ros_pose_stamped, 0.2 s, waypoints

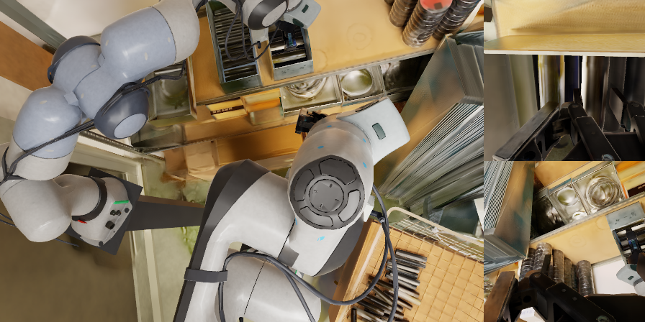R 352 -332 873, 47 1 -88, -3 100 -1, 87. L 647 -107 528, -4 -1 -100, 86 50 -4, 36. Camera 162 -320 1505, 9 22 -97, 35 -92 -17
right_pose: {position: {x: 0.3521, y: -0.3320, z: 0.8734}, orientation: {x: -0.013, y: 0.970, z: 0.000, w: 0.243}}
right_gripper: {position: 0.0874}
left_pose: {position: {x: 0.6472, y: -0.1072, z: 0.5281}, orientation: {x: -0.499, y: -0.866, z: 0.013, w: 0.015}}
left_gripper: {position: 0.0358}

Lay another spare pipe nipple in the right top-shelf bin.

left_pose: {position: {x: 0.6478, y: -0.1039, z: 0.6023}, orientation: {x: -0.502, y: -0.865, z: 0.012, w: 0.011}}
left_gripper: {position: 0.0360}
